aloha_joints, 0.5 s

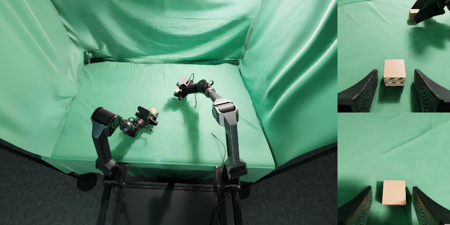R joints 15 137 -101 58 39 -89, 515 -35 25, 34 63 -70, 88 -47 0, 57. L joints -29 112 -27 -3 -53 6, 354 121 20, 81 -41 -43, -45 -89 -1, 56. Camera -192 -15 989, 49 3 -87, 4 -100 -2
[-0.498, 1.948, -0.472, -0.053, -0.928, 0.104, 0.56, 0.269, 2.391, -1.763, 1.016, 0.684, -1.559, 0.57]

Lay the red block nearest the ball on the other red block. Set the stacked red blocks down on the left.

[-0.498, 1.948, -0.472, -0.058, -0.928, 0.105, 0.16, 0.269, 2.391, -1.763, 1.017, 0.680, -1.559, 0.17]
